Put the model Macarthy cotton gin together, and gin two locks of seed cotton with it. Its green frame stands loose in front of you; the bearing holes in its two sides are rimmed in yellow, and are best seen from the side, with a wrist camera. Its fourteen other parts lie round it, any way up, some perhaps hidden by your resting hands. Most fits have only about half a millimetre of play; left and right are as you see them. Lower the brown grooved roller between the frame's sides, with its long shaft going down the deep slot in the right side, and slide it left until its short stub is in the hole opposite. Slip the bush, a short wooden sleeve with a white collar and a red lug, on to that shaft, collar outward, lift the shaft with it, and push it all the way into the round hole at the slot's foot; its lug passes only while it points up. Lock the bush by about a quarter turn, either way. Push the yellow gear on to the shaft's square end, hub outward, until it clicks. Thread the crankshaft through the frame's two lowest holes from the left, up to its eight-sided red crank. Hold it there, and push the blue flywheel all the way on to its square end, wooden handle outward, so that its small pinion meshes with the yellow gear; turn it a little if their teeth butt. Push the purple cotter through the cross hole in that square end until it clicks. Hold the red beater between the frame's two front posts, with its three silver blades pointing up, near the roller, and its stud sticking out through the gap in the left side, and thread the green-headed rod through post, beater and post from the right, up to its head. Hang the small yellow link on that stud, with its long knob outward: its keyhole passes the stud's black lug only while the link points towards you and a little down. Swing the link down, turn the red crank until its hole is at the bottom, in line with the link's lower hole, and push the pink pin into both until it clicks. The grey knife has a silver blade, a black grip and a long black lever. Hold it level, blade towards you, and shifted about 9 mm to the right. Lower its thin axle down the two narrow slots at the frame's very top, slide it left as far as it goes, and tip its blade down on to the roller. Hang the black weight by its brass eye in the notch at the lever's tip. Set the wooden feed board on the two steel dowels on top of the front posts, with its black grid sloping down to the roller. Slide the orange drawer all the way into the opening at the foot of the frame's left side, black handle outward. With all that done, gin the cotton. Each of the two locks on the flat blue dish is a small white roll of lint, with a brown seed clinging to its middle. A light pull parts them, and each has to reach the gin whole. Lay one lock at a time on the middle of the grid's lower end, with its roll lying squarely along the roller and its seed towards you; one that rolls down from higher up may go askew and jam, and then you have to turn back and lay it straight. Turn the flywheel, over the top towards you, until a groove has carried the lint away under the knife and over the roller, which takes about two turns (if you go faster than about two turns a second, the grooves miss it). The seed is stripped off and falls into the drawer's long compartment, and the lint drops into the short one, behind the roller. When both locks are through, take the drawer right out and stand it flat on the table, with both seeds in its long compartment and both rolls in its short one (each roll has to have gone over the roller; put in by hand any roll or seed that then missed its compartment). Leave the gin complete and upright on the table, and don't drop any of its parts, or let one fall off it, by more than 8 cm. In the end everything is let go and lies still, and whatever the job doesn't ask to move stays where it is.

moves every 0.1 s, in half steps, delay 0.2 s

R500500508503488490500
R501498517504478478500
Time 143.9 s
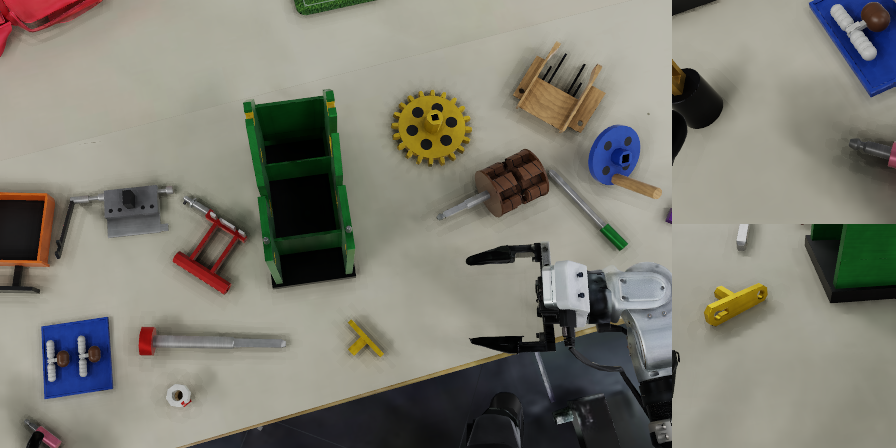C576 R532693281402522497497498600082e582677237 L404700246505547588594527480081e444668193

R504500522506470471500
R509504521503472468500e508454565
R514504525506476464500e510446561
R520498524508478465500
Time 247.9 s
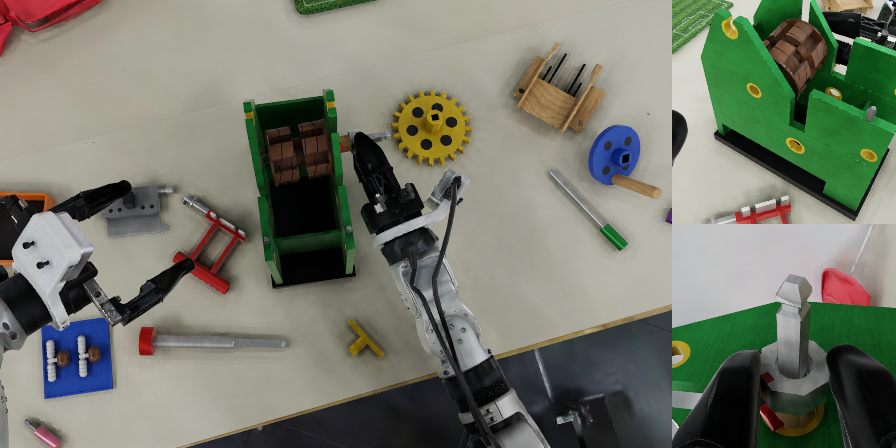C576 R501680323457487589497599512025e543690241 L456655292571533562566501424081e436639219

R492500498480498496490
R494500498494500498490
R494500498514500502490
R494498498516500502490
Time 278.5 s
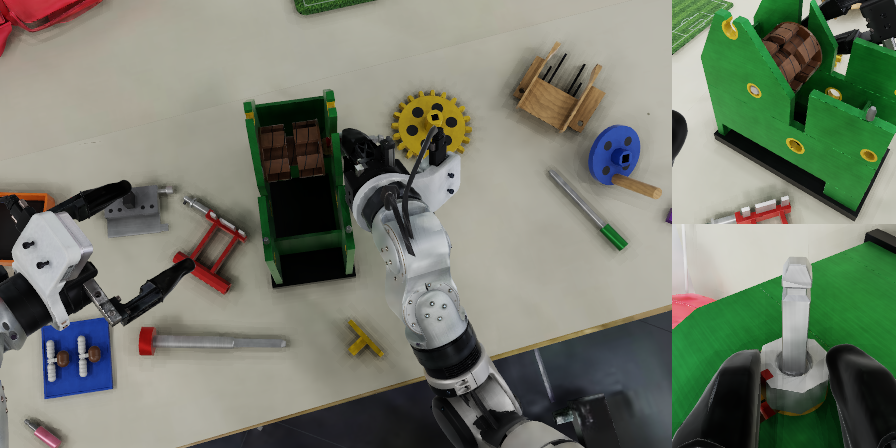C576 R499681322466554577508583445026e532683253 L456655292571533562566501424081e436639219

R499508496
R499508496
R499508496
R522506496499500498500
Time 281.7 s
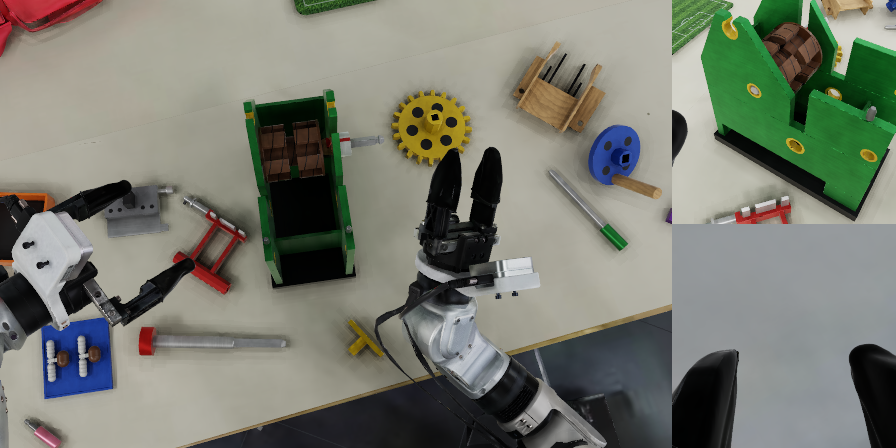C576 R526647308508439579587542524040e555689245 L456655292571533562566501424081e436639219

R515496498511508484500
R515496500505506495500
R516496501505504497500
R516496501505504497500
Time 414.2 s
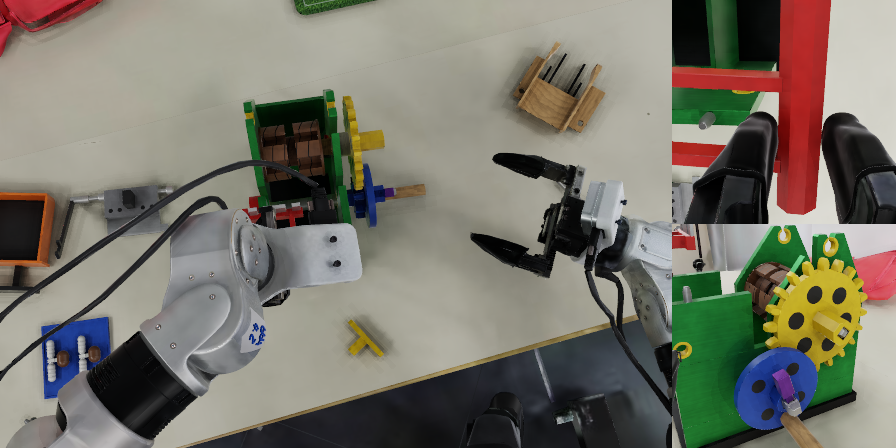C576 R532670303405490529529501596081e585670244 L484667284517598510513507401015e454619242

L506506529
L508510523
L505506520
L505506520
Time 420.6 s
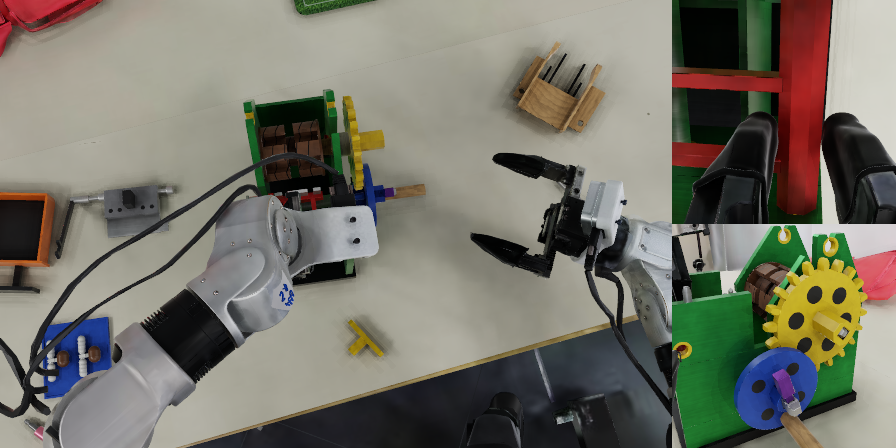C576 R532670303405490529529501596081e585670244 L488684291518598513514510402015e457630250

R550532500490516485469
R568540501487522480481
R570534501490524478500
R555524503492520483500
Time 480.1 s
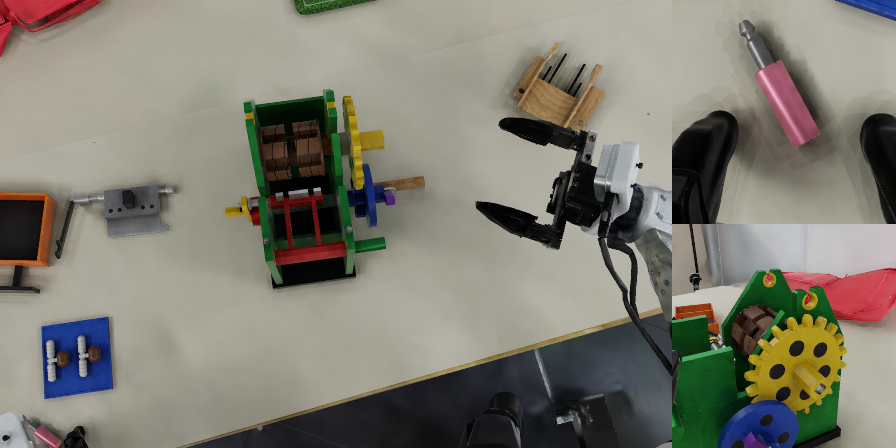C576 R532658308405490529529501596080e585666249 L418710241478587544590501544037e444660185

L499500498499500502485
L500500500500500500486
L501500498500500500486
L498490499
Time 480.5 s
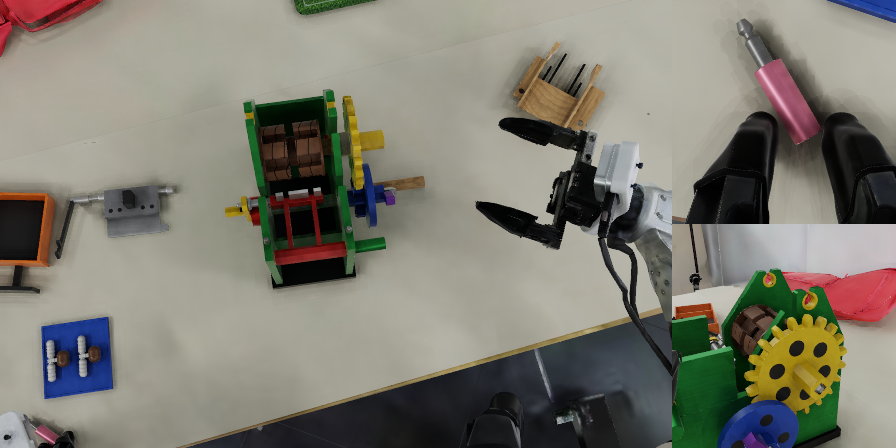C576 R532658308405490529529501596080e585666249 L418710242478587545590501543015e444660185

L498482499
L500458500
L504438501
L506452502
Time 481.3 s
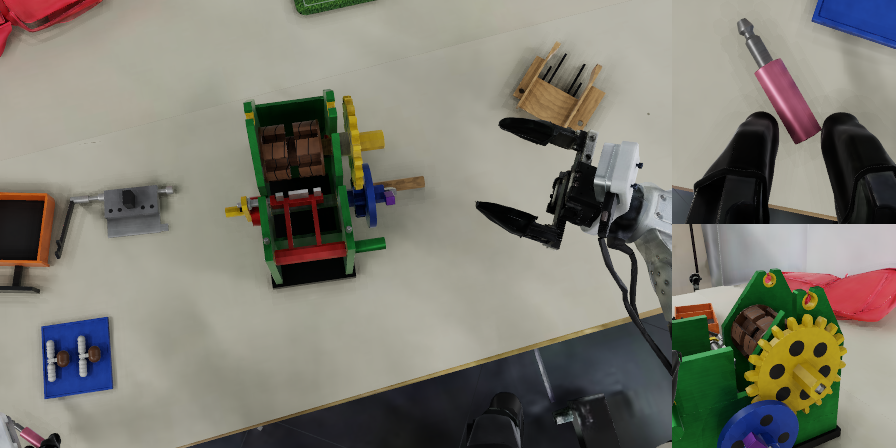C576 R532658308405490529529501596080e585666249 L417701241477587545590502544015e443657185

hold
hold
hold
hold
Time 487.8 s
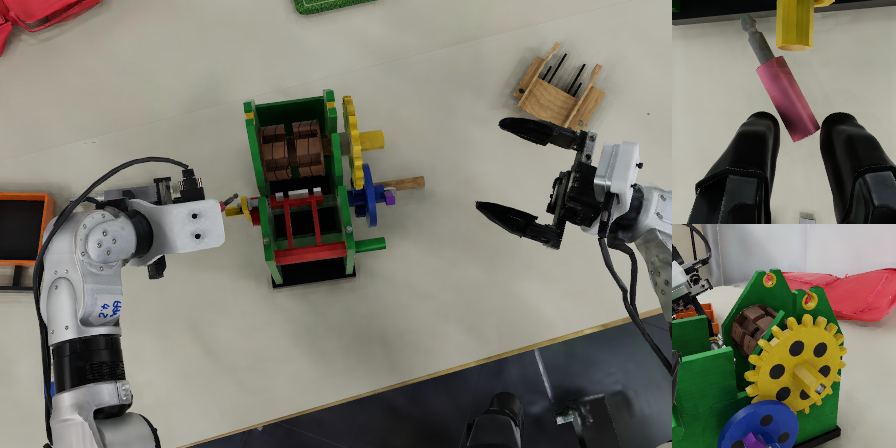C576 R532658308405490529529501596080e585666249 L459695304544582537514535407014e449658242

L510506501
L510504501
L508504500
L504504499
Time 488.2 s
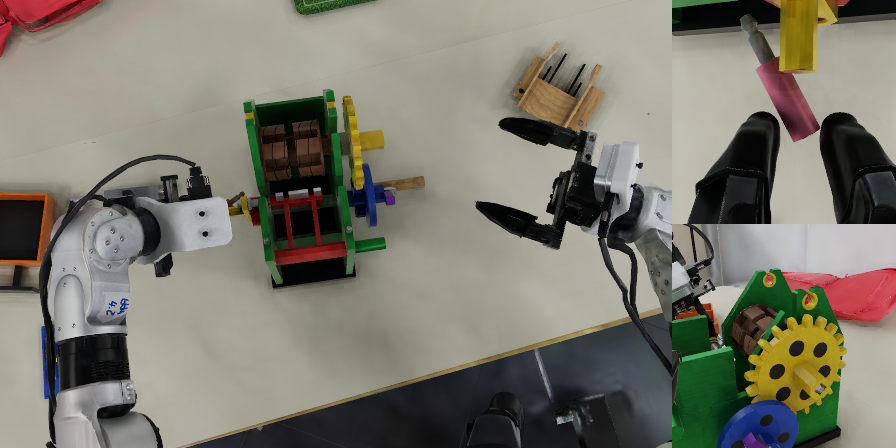C576 R532658308405490529529501596080e585666249 L461695305544582537514535407014e449659242

L502504499
L501504498
L501504498
L501504498
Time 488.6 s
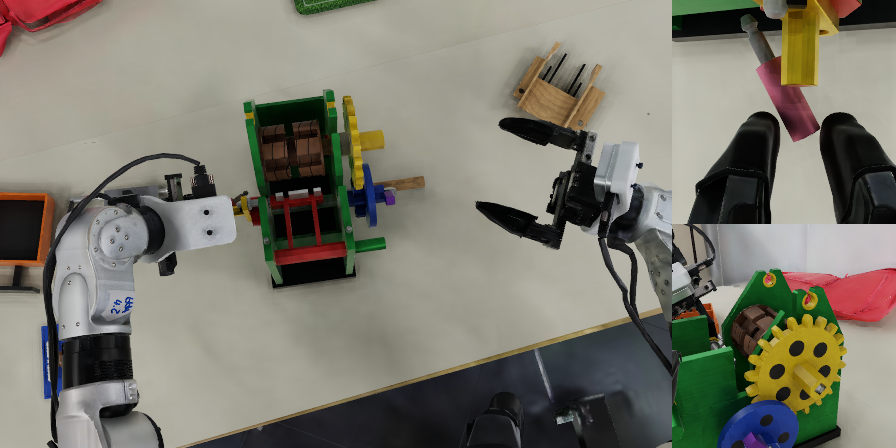C576 R532658308405490529529501596080e585666249 L462695305544582537514535407014e449659242

L501504498
L499504498
hold
hold
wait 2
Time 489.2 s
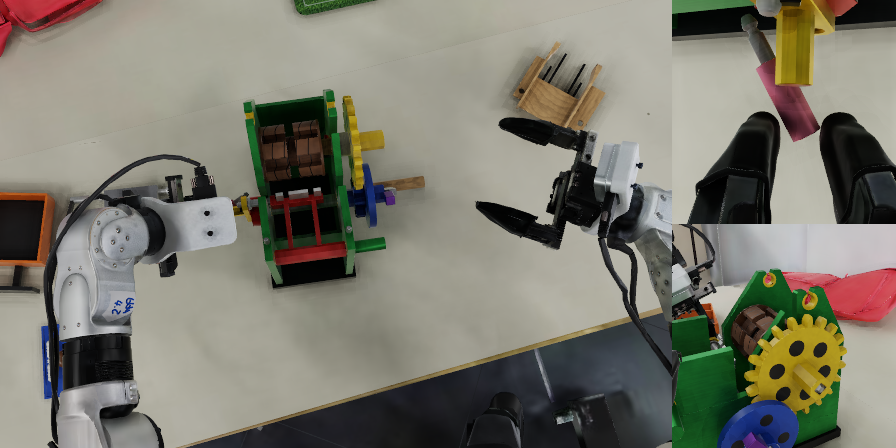C576 R532658308405490529529501596080e585666249 L462696305544582537514534407014e449659242

L502500501
L504500501
L508500502
L510500503
L512500501500502500490
L512500501
L512500501
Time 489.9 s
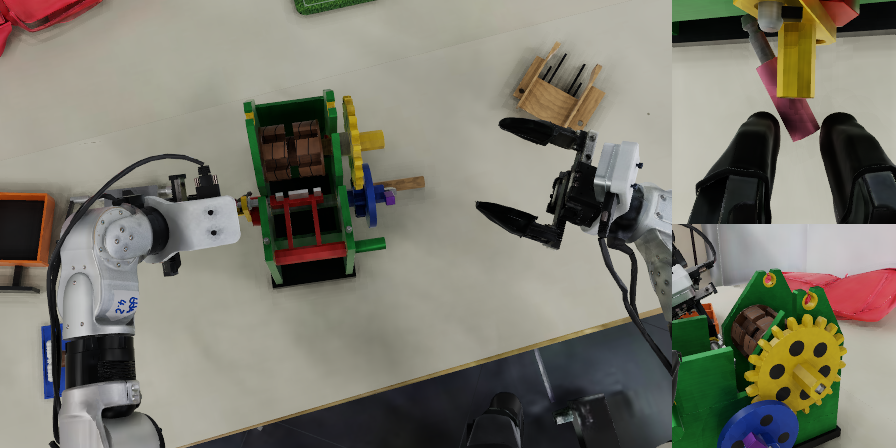C576 R532658308405490529529501596080e585666249 L463696305544582537514535407014e449659242

L512502501500502500490
L508502500
L506502500
L505502497
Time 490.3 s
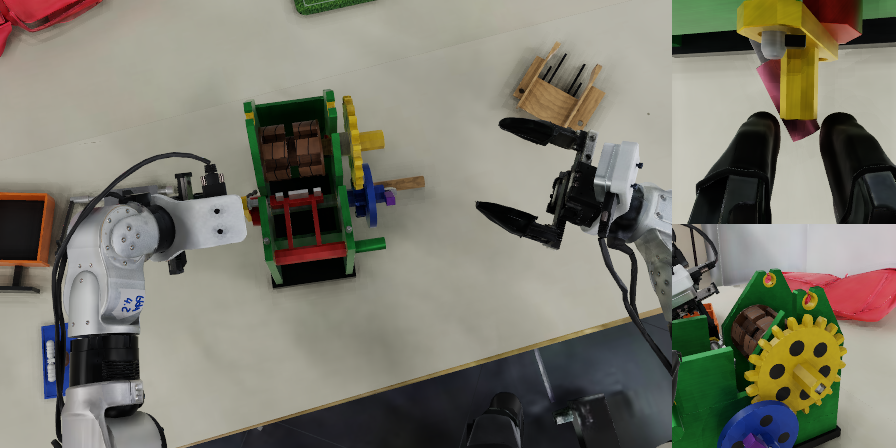C576 R532658308405490529529501596080e585666249 L464696306544582537513535407014e450659242

L505502497
L504500499
L502500499
hold
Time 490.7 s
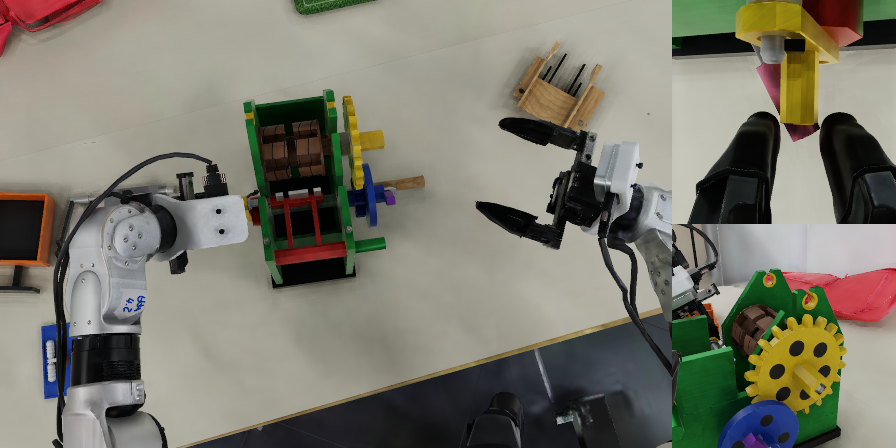C576 R532658308405490529529501596080e585666249 L465696306544582537513535407014e450660242

hold
hold
L484498498
L466500494
L446504478500490494490
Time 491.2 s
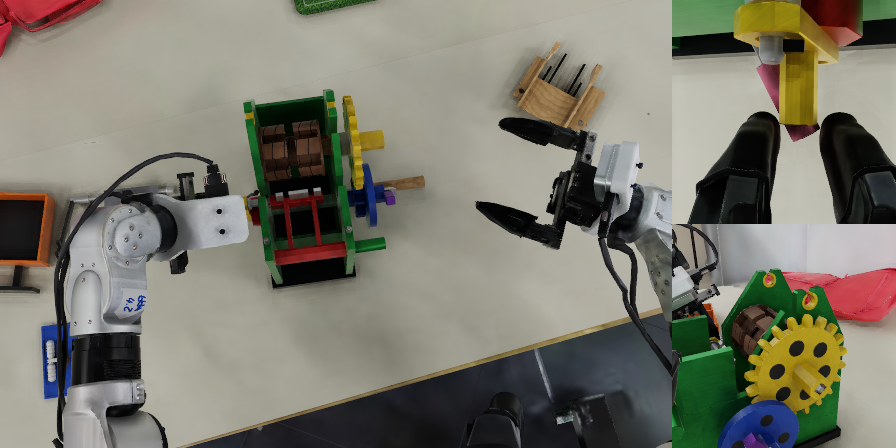C576 R532658308405490529529501596080e585666249 L464696305544582537512535407014e449660242

L431508466501480488490
L449502473501482488490
L467502472502484486490
L462506458500478485490
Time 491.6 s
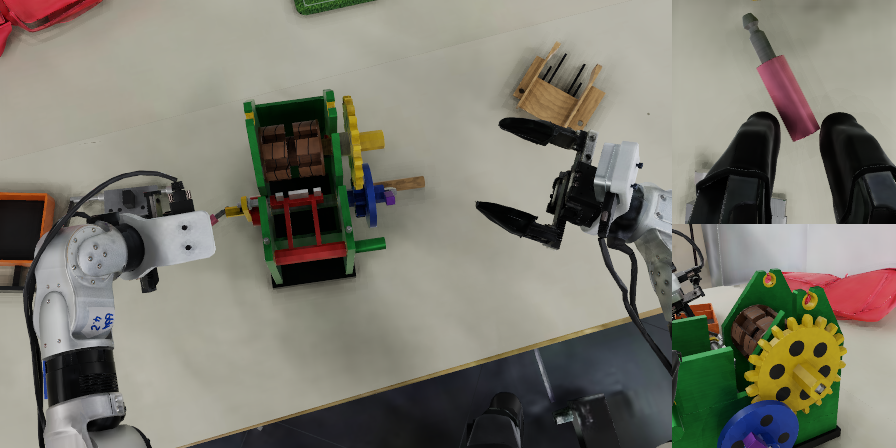C576 R532658308405490529529501596080e585666249 L454699300544581537519532407014e446660237

L463506460499478487490
L472498459499480489490
L471498448497478489490
L470498452496480493490
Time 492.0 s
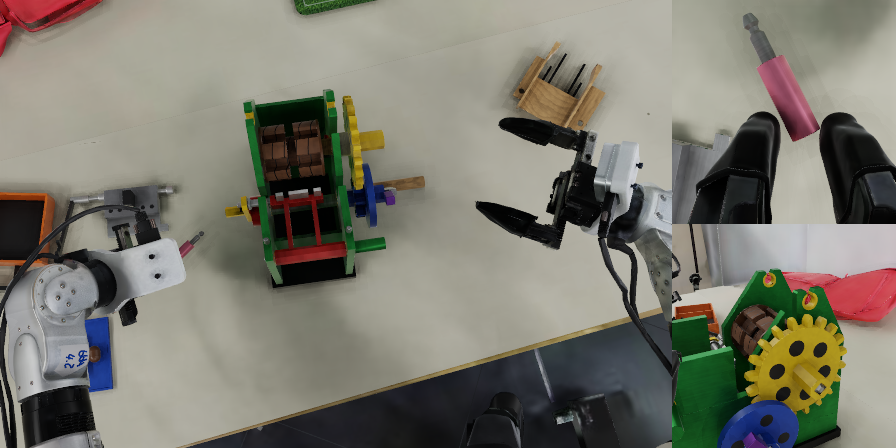C576 R532658308405490529529501596080e585666249 L449701293545580540529529409014e442662230

L483494451496484493490
L483494443493482494490
L484498446491484495490
L496490449490488497490
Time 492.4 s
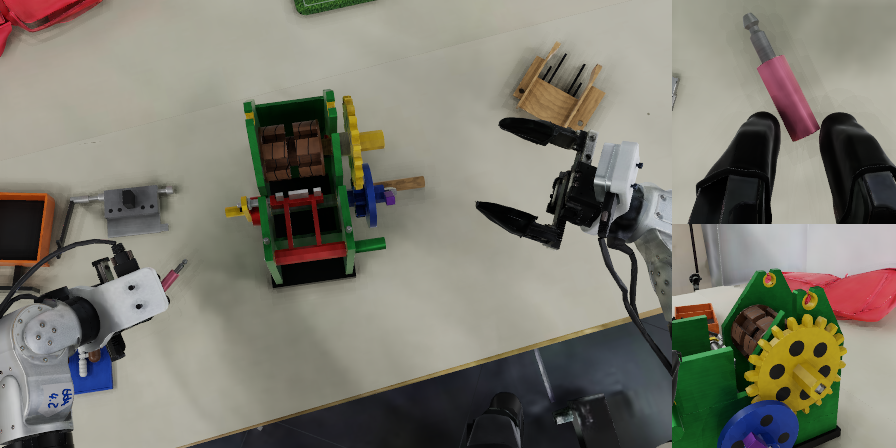C576 R532658308405490529529501596080e585666249 L445703280544581539540521411014e439661219

L501492440486488498490
L498496443486490498490
L510494449486494498490
L513496448484494499490
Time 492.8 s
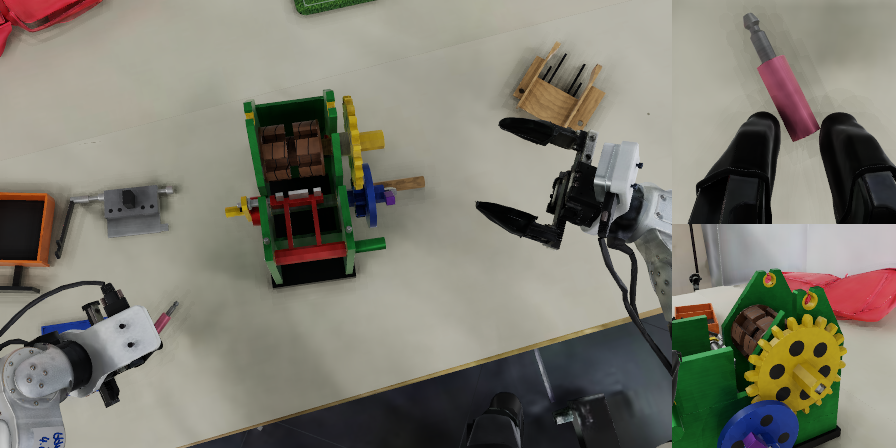C576 R532658308405490529529501596080e585666249 L445703269543584534545513412014e437658209

L511498447484494499490
L512504460488494499490
L507508469490496499490
L503508474489496501490
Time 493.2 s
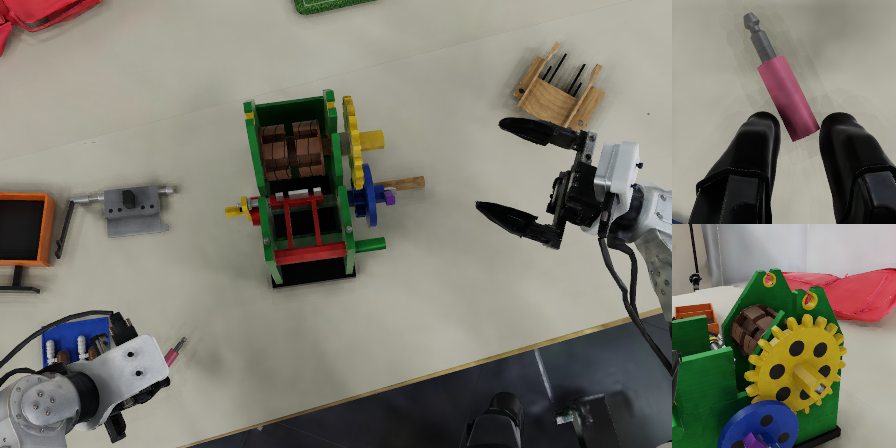C576 R532658308405490529529501596080e585666249 L448704260544586526546503411014e436654204

L499506483493496502490
L495510488495496503490
L493514494
L491518495
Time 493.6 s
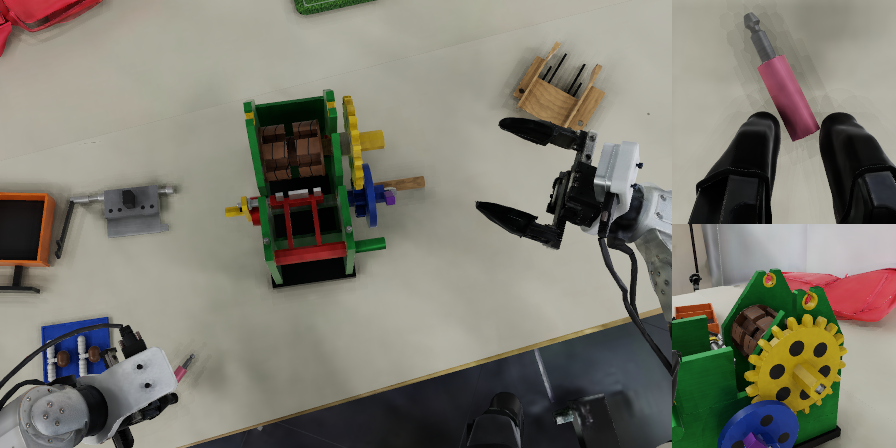C576 R532658308405490529529501596080e585666249 L450705257544587522546500411014e436653203

L488516497
L486514498
L488514499
L488516497
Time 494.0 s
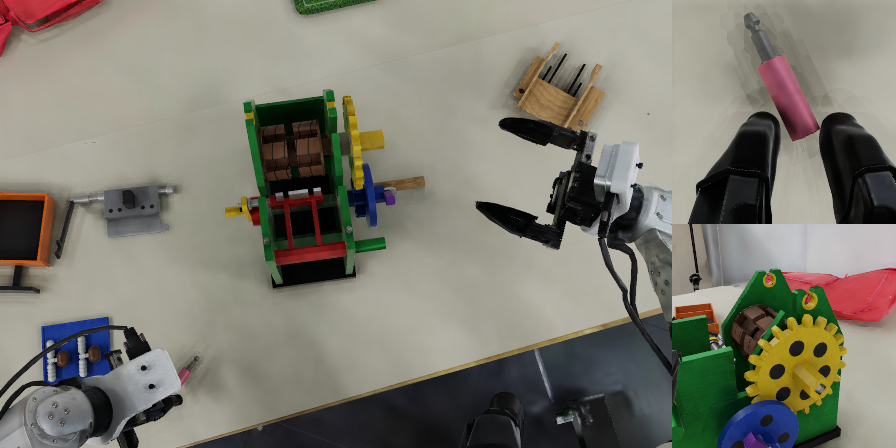C576 R532658308405490529529501596080e585666249 L450707257545587522546499411014e436654203

L487516496
L487510496
L488506497
L488504497
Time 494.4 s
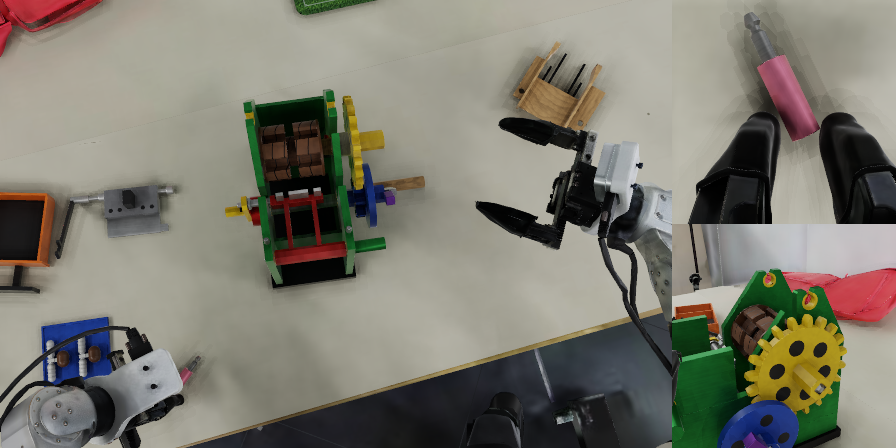C576 R532658308405490529529501596080e585666249 L450709257545587522546499411014e436655203

L488504497
L488504497
L488504497
L490502497
L492502498
L494500498
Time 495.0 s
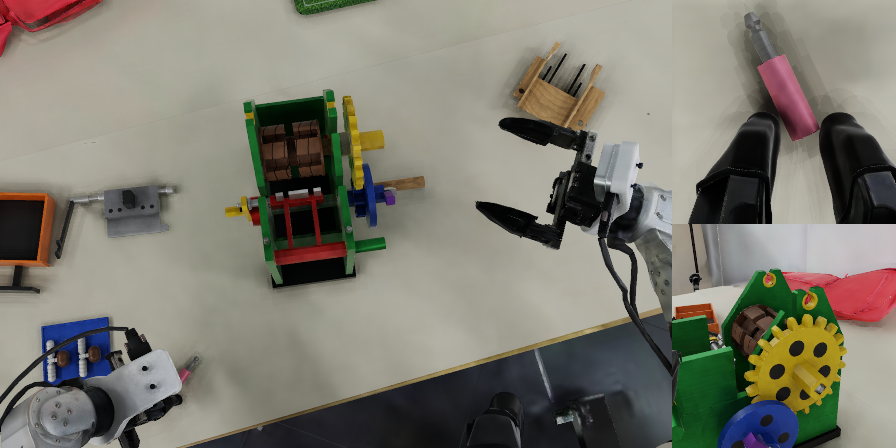C576 R532658308405490529529501596080e585666249 L450709257544587522547499411014e436655203

L496500501
hold
hold
hold
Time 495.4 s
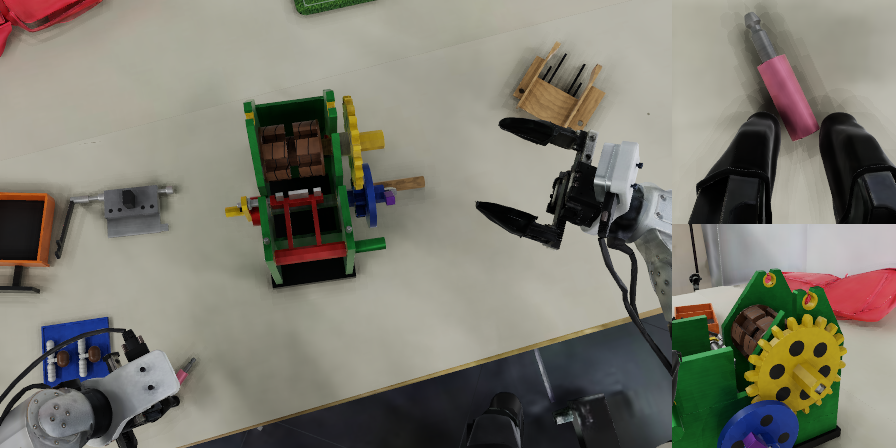C576 R532658308405490529529501596080e585666249 L449709256543588522547499412014e436655203

L500498500500500500518
L500498500500500500518
L502498501500500500514
hold
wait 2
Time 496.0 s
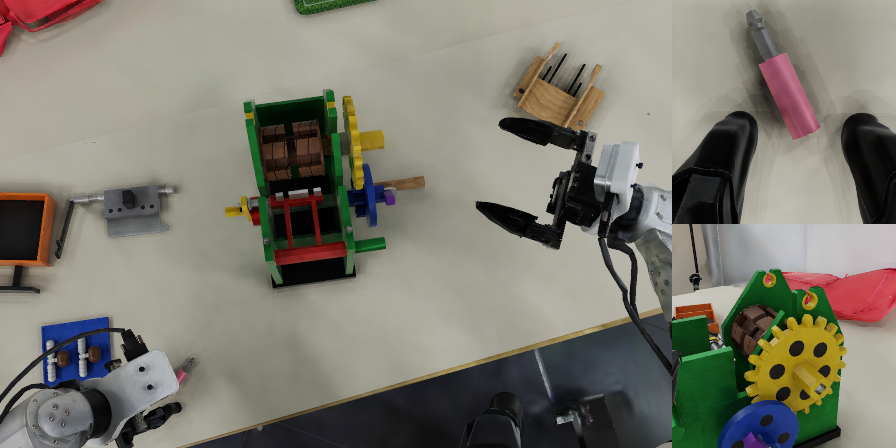C576 R532658308405490529529501596080e585666249 L449709256543588522548499412030e436655203

hold
L499498502502486499500
L499496502502474499500
L502496501501464498500
L503496503502462499500
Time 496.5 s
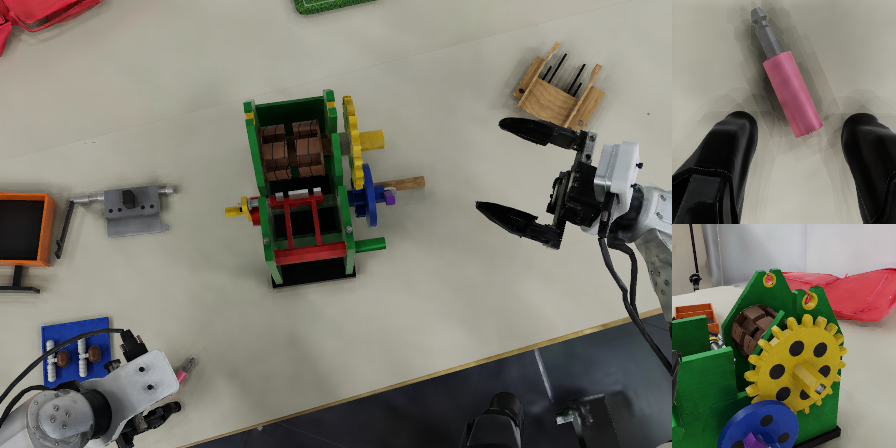C576 R532658308405490529529501596080e585666249 L448710256540588525553500415030e437654202

L503498503503460497500
L504500501503460497500
L503500503503460497500
L504504501501462496500
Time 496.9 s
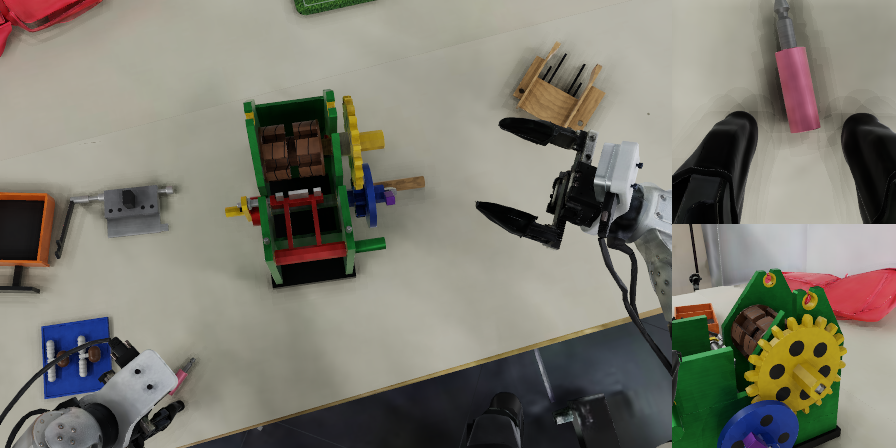C576 R532658308405490529529501596080e585666249 L448709256533587535571501430030e437653198

L502504501499474498500
L502502499499488498500
L503502497
L504502499
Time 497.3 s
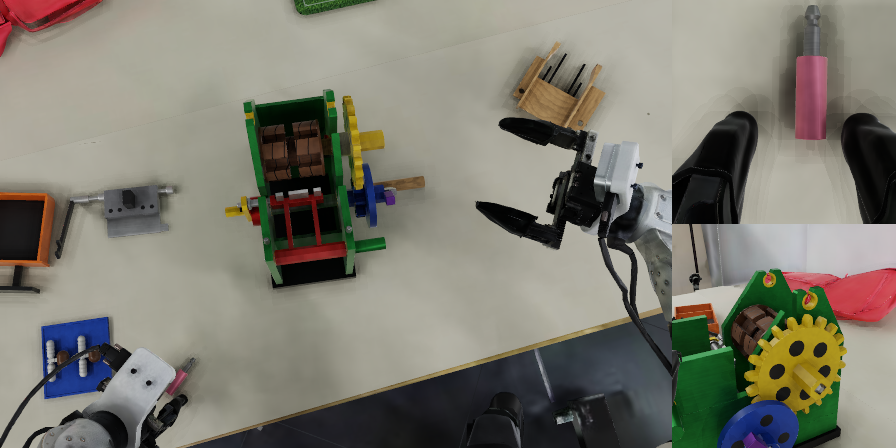C576 R532658308405490529529501596080e585666249 L448709257527587541581502442030e438654197

L505504497
L505504497
L503504497
L503504497
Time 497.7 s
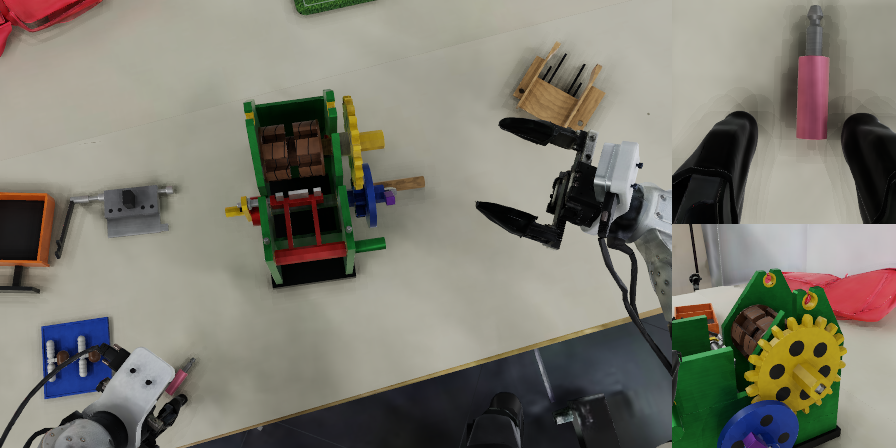C576 R532658308405490529529501596080e585666249 L448709257527587541582501443030e438654196

L503502497
hold
hold
hold
hold
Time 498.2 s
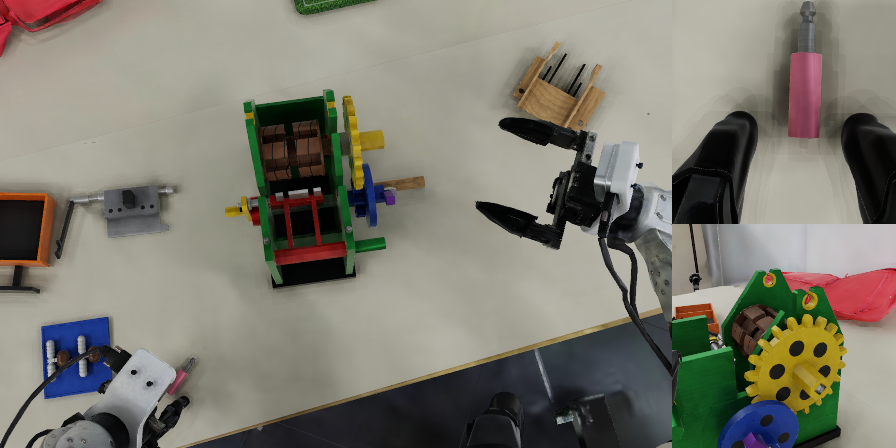C576 R532658308405490529529501596080e585666249 L449710256528587541582500443030e438654196

hold
L502500501
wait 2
L501500498500500500470
L502500501500500500470
L502498501500500500483
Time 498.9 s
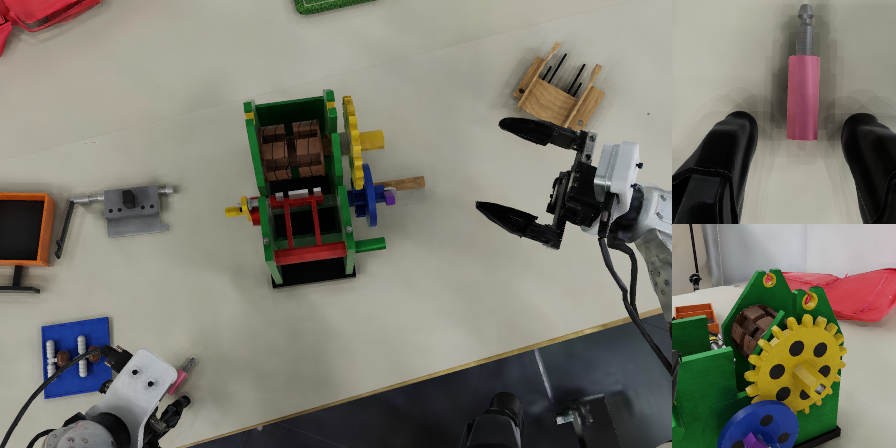C576 R532658308405490529529501596080e585666249 L449710256528587541582500443017e438654196

L499498502500500500490
L500500500500500500490
L500500500500500500490
L499490502
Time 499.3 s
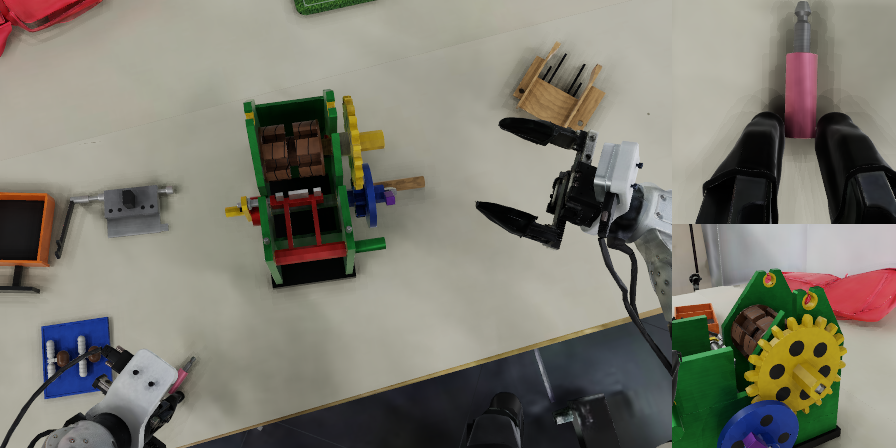C576 R532658308405490529529501596080e585666249 L449710256528587541582500443010e438654196

L501480502
L508460515
L515446527
L512460522
L507486506
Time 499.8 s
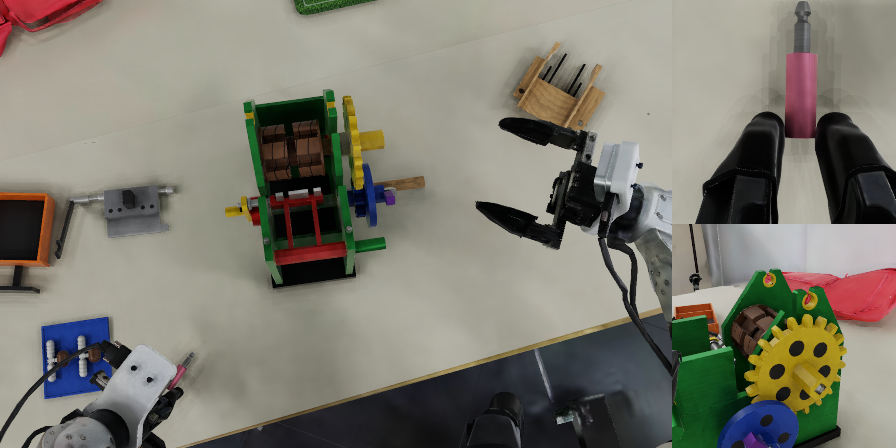C576 R532658308405490529529501596080e585666249 L450703260528586542582501443011e437653198

L499502496
L501502498
hold
hold
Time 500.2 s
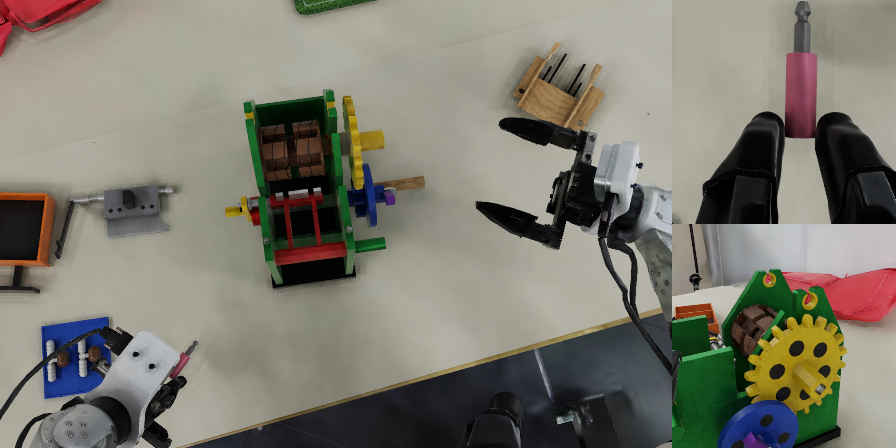C576 R532658308405490529529501596080e585666249 L451702260528587541582500443010e437652200

L499502516514502508490
L499502531530504517490
L502500544542506520490
L499494548545506523490
L500486550547506524490
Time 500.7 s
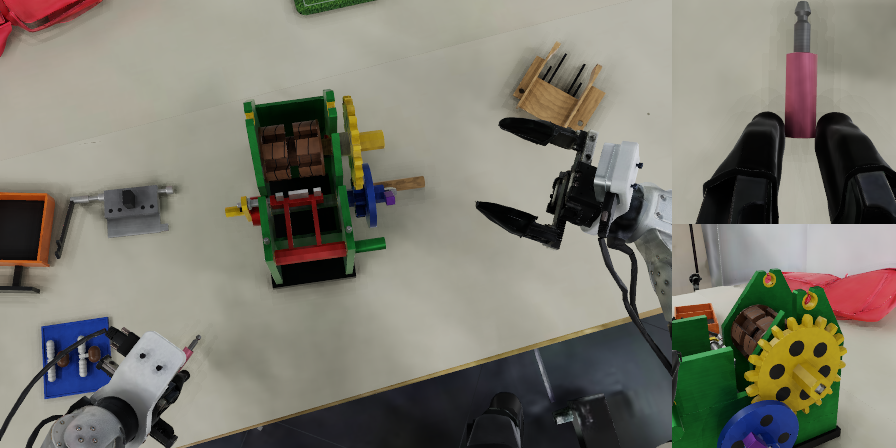C576 R532658308405490529529501596080e585666249 L452703264524582551581512443010e437654198

L501484546546506521490
L503478547545508523490
L503478547543508523490
L503480547540512526490
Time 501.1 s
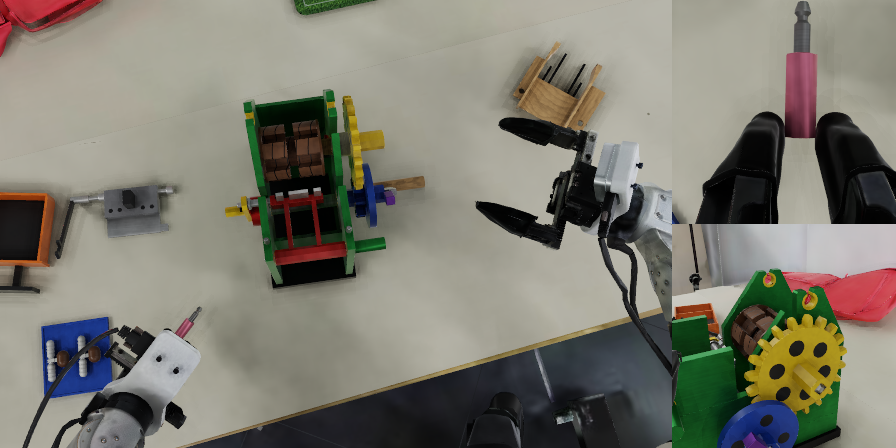C576 R532658308405490529529501596080e585666249 L452701271517570569578534447011e439659196

L503482549540514528490
L503488549535520531490
L507494550530524532490
L508502550524528534490
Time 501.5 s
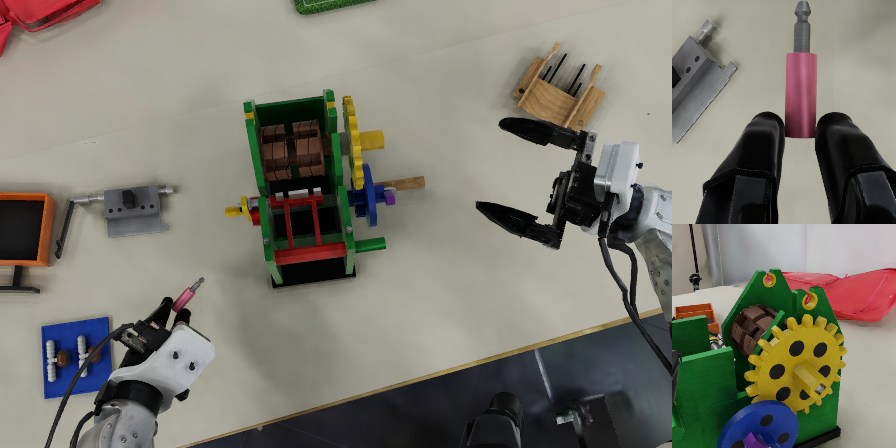C576 R532658308405490529529501596080e585666249 L452697280513554583568557453010e440663198

L510508551519530535490
L510508551517532534490
L513510549513536533490
L512508547510538530490
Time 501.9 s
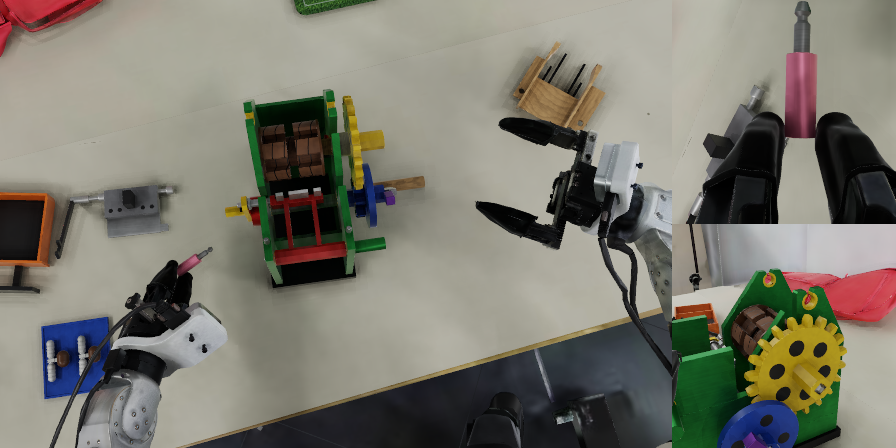C576 R532658308405490529529501596080e585666249 L453696290517543589548575455010e440666205

L509506540505538526490
L506508523501528519490
L506508516500524515490
L508504517501522513490
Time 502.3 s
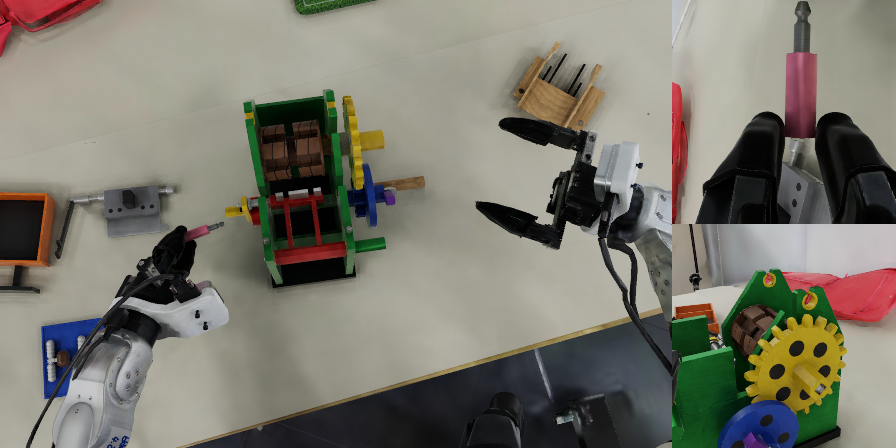C576 R532658308405490529529501596080e585666249 L454695300530541586522585452010e440667215

L509498521503522511490
L506500516503520511490
L505502510502514509490
L509502505501508504490
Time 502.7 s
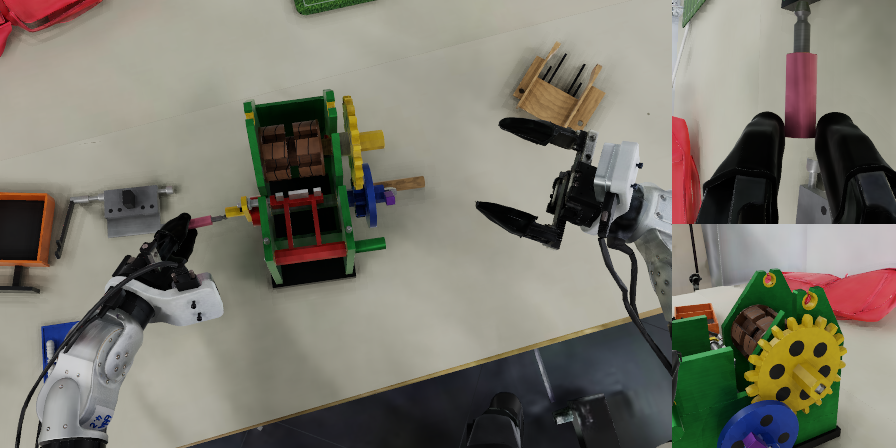C576 R532658308405490529529501596080e585666249 L454695303537542583511587451010e441666220

L516500502
L520496504
L520496504
L514498502
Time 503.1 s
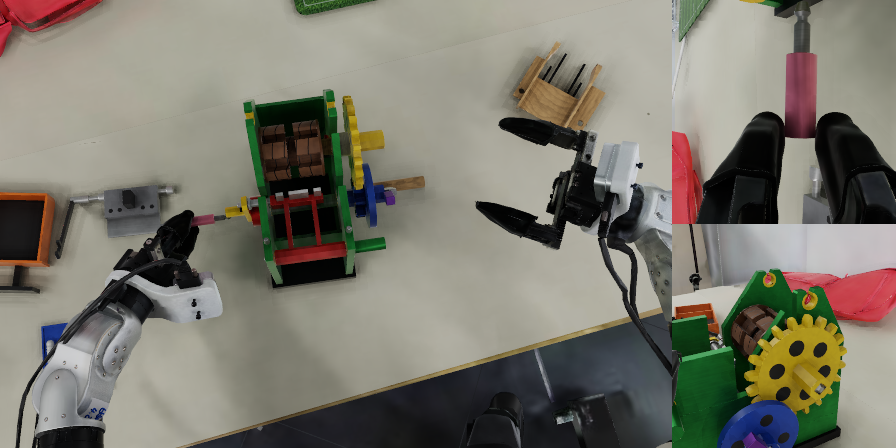C576 R532658308405490529529501596080e585666249 L455696303538543582507587451010e441666222

L510498503
L508500502
L508500502
L506498502
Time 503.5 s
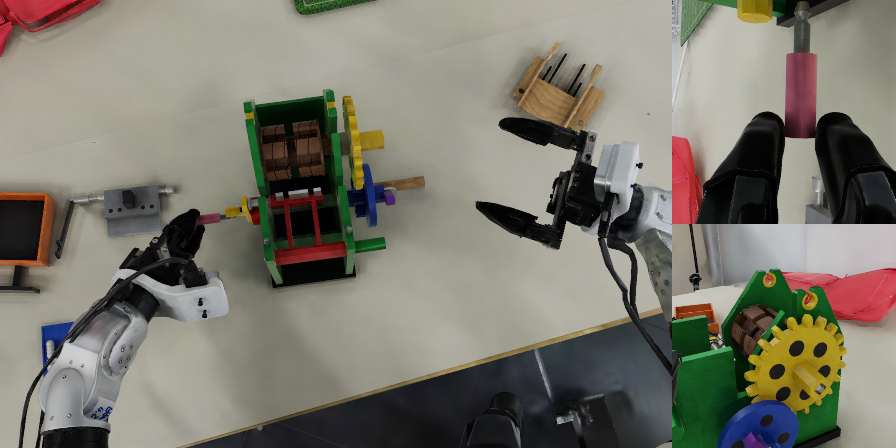C576 R532658308405490529529501596080e585666249 L457696304538543582507587451010e441666222

L506498502
L506496502
L504498501
L502498501
hold
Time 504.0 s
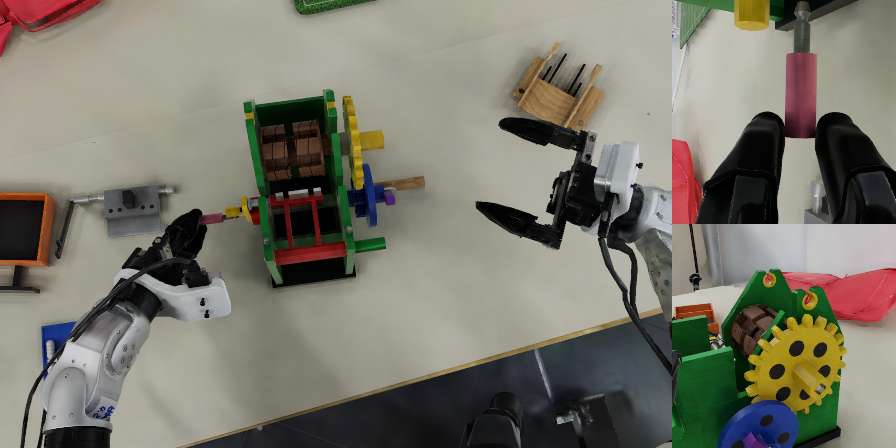C576 R532658308405490529529501596080e585666249 L457696304539543582507587451010e442667222

hold
L502498501
L504498501
L506498502
L504500499
L506500500
L508502502
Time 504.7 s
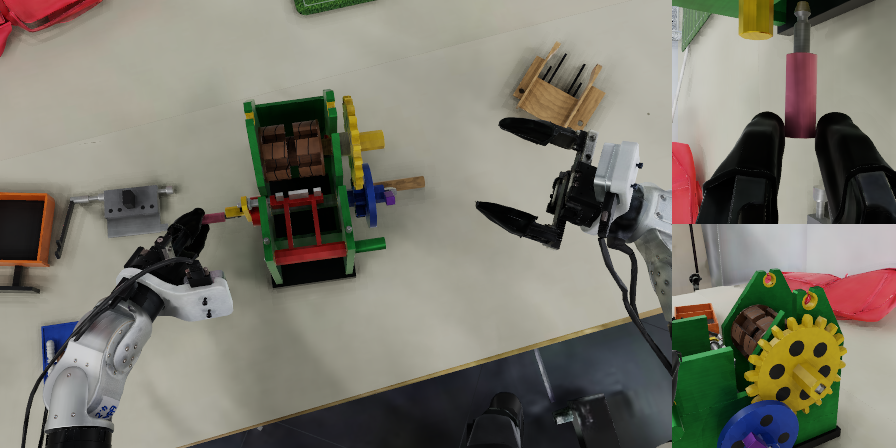C576 R532658308405490529529501596080e585666249 L458695304539542582507587452010e442667222

L508504502
L508504502
L510502503
L512502501
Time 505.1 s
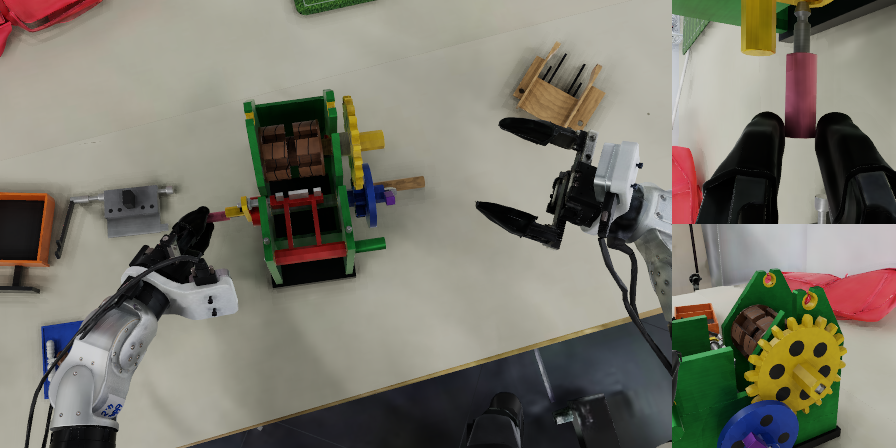C576 R532658308405490529529501596080e585666249 L459695304539542582507587452010e442667222

L514500502
L518500501
L516500501
L517498499
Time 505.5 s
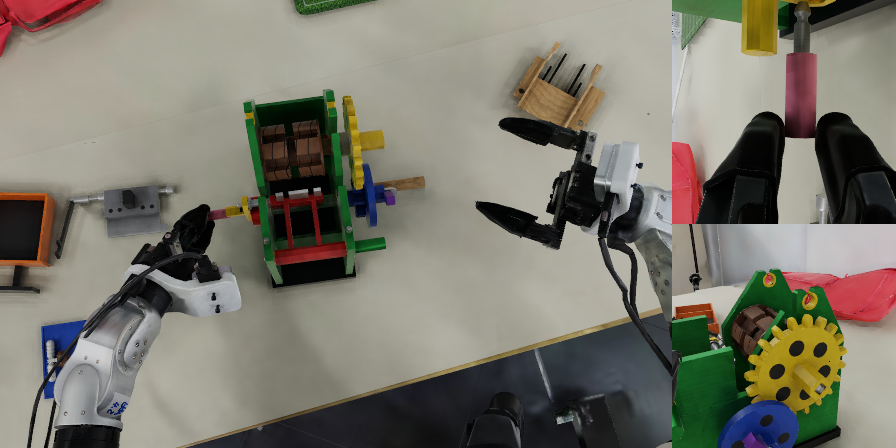C576 R532658308405490529529501596080e585666249 L459696305537543582507587451010e442667222

L517498499501506498490
L517498499501506498490
L517500499501506498490
L517500499501506498490
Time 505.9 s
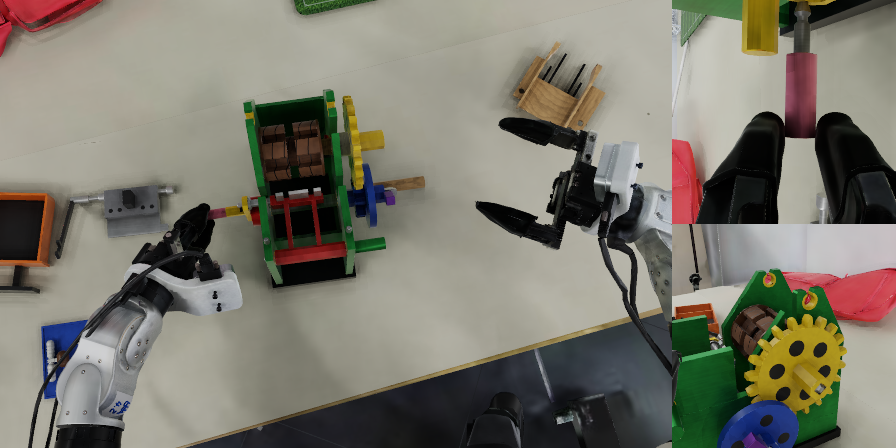C576 R532658308405490529529501596080e585666249 L459696305536543583507587451010e442667222

L515498498501506498490
L515498498501506498490
L515498498501506498490
L515500498501506498490
L515498498
L515498498
L515500498
L515498498
L515498498
L509500496501506498490
L504500493501506498490
L504500493499506498490
L498500493
L492500491
L493500494
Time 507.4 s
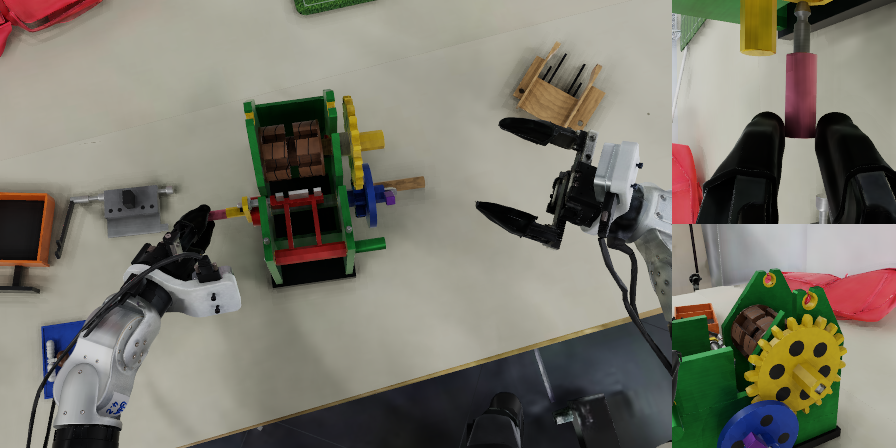C576 R532658308405490529529501596080e585666249 L459696305538544582506587451010e442667222

L492498498
L482500503501492498490
L480500503500492500490
L480500503500492500490
